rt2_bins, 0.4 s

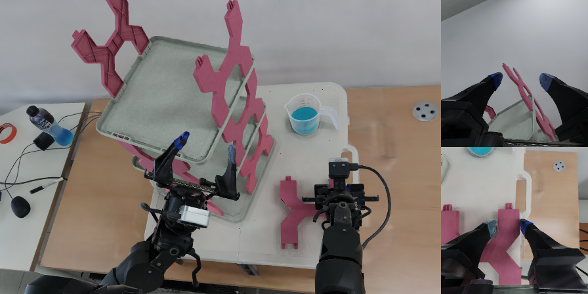R 379 -222 44, 64 4 -76, 7 -100 0, 41. L 282 -15 460, 66 -41 62, 1 -83 -56, 72. Camera -3 -203 993, 44 27 -86, 14 -96 -23

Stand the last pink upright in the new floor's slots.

0 127 128 140 130 126 129 255 128 128 128 128 128 128 57
